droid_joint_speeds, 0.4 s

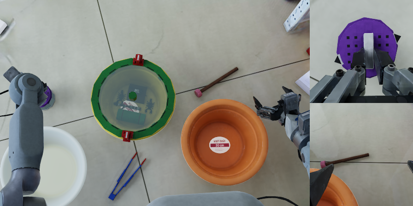R joints -95 56 40 106 26 -20 -16, 417 -333 227, 78 22 -59, 27 -96 0, 101. L joints 46 -61 -20 -63 -86 42 -54, 498 457 71, 22 17 -96, 69 -73 3, 12. Camera 112 53 1433, 23 -1 -97, -6 -100 0

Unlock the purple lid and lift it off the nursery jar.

[0.00, 0.00, 0.00, 0.00, 0.00, 0.00, 0.00, 0.00, -0.43, 0.86, 1.60, 0.03, 0.18, -0.01, 1.58, 1.00]
